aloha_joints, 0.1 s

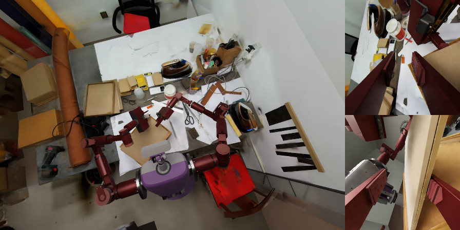R joints -4 65 31 -81 143 81 -25, 361 -13 267, -59 81 0, 41 29 -86, 53. L joints -29 79 -28 -112 -65 90 -5, 451 21 316, 43 -48 -77, -90 -13 -42, 26. Camera 139 -80 1417, 22 -7 -97, -29 -96 0
[-0.515, 1.377, -0.481, -1.962, -1.137, 1.571, -0.085, 0.28, -0.067, 1.134, 0.540, -1.421, 2.499, 1.414, -0.436, 0.57]

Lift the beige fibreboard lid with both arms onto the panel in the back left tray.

[-0.518, 1.375, -0.479, -1.963, -1.134, 1.575, -0.087, 0.29, -0.069, 1.139, 0.537, -1.409, 2.495, 1.417, -0.442, 0.35]
